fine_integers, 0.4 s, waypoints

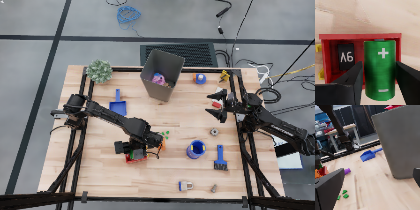R 73 -226 173, 19 98 -8, 94 -21 -25, 80. L -155 140 89, -29 19 -94, -22 94 26, 33. Camera -312 22 1031, 40 0 -92, 2 -100 0
7322,-22571,17278,-15150,-9469,-11238,7980,-15526,14028,8938,3757,-28266,-3295,3278

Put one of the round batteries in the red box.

7315,-22568,17258,-15154,-9471,-11228,7980,-15494,14093,7949,3807,-28306,-3341,0
